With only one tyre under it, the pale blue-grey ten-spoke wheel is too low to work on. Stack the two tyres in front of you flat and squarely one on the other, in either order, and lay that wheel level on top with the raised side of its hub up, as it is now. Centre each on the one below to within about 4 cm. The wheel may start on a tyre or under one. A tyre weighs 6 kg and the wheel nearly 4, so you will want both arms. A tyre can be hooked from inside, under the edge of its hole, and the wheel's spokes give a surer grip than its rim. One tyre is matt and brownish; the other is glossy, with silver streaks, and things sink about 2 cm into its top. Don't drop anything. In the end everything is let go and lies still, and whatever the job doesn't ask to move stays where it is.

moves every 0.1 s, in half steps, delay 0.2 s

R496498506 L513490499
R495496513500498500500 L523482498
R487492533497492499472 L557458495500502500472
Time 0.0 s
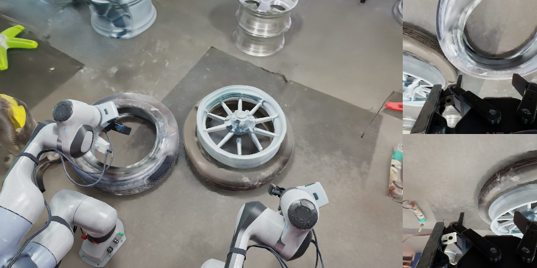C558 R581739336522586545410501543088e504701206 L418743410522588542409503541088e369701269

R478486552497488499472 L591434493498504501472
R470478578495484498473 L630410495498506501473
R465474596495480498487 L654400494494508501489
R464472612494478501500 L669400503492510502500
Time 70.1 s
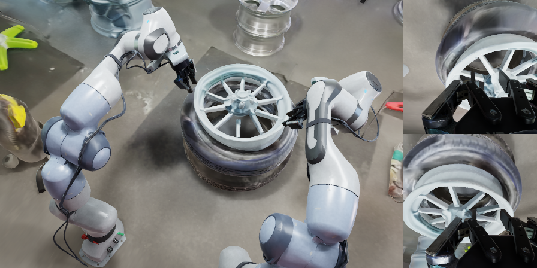C558 R584721404457587524452500412048e564683281 L493721445537592486535500594047e408680354

hold
hold
hold
hold
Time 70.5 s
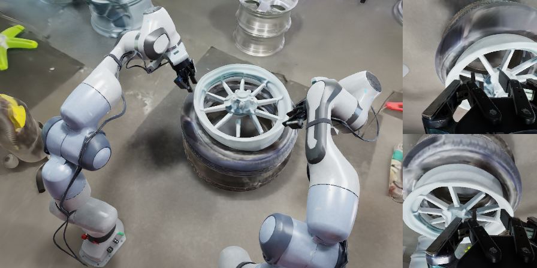C558 R584721404457587524452500412048e564683281 L493721445537592486535500594047e408680354

hold
hold
hold
hold
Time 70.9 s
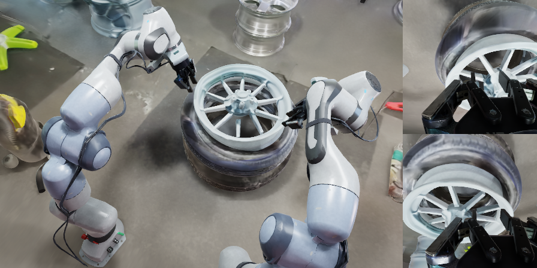C558 R583721404457587524452500412048e564683281 L493721445537592486535500594047e408680354

hold
hold
hold
hold
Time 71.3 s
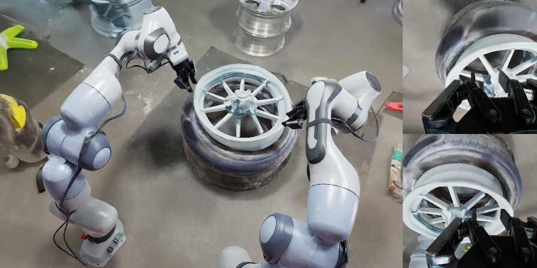C558 R583721404457587524452500412048e564683281 L493721445537592486535500594047e408680354

done
